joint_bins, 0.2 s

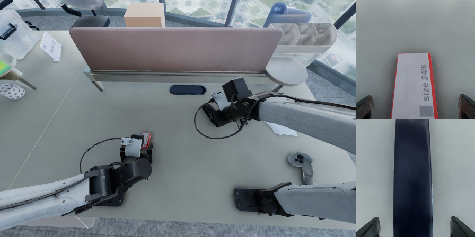R joints 21 95 55 -29 -2 -7, 325 -176 46, 30 16 -94, 48 -88 1, 60. L joints -67 69 11 1 -45 -48, 191 164 32, 80 -7 -60, -10 -100 -1, 74. Camera 61 -2 554, 45 2 -89, 3 -100 -1

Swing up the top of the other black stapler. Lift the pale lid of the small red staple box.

128 128 128 128 128 128 145 128 128 128 128 128 128 181
